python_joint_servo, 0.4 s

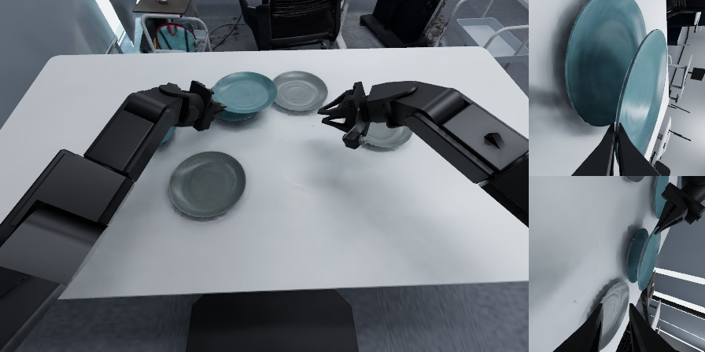R joints -39 35 48 -84 59 29 -38, 625 -116 106, 35 76 -54, 23 49 84, 25. L joints 34 -21 -30 74 108 40 -27, 696 143 67, 61 -53 -58, 45 -38 81, 3. Torso joints 74. Base. Camera 219 27 518, 50 0 -86, 0 -100 0
right.servo_j([-0.688, 0.609, 0.831, -1.468, 1.036, 0.513, -0.661])
right.gripper.move(0.025)
left.servo_j([0.599, -0.373, -0.519, 1.298, 1.884, 0.699, -0.468])
left.gripper.move(0.003)
torso.move(0.074)
base.move(0.000, 0.000, 0.000)

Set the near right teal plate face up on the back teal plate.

right.servo_j([-0.687, 0.612, 0.828, -1.470, 1.035, 0.513, -0.661])
left.servo_j([0.632, -0.377, -0.519, 1.200, 1.880, 0.639, -0.501])
left.gripper.move(0.000)
